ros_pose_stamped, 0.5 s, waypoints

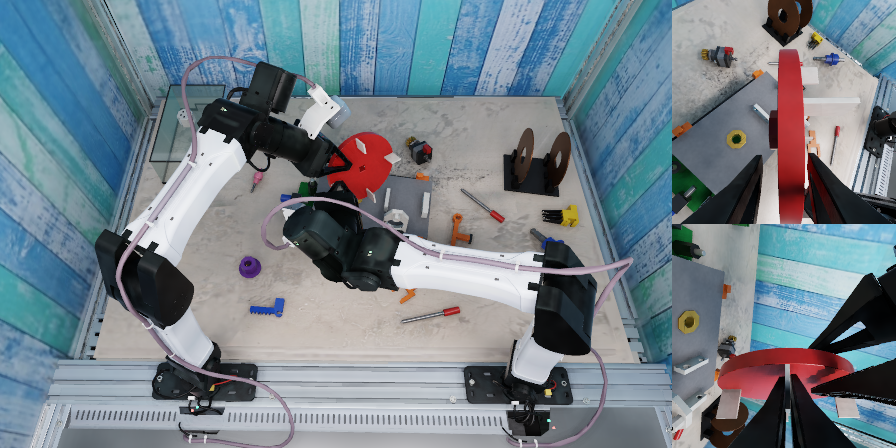R 286 41 265, 96 1 -28, 27 18 95, 3. L 331 41 289, 19 -74 -65, -80 -50 33, 31. Camera -177 29 949, 49 2 -87, 2 -100 -2
right_pose: {position: {x: 0.2863, y: 0.0411, z: 0.2647}, orientation: {x: 0.507, y: 0.617, z: 0.387, w: 0.460}}
right_gripper: {position: 0.0032}
left_pose: {position: {x: 0.3309, y: 0.0409, z: 0.2895}, orientation: {x: 0.823, y: -0.383, z: 0.264, w: 0.325}}
left_gripper: {position: 0.0309}

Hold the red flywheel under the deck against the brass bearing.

right_pose: {position: {x: 0.2865, y: 0.0407, z: 0.2642}, orientation: {x: 0.507, y: 0.617, z: 0.387, w: 0.461}}
right_gripper: {position: 0.0000}
left_pose: {position: {x: 0.3304, y: 0.0407, z: 0.2908}, orientation: {x: 0.823, y: -0.383, z: 0.264, w: 0.325}}
left_gripper: {position: 0.0085}
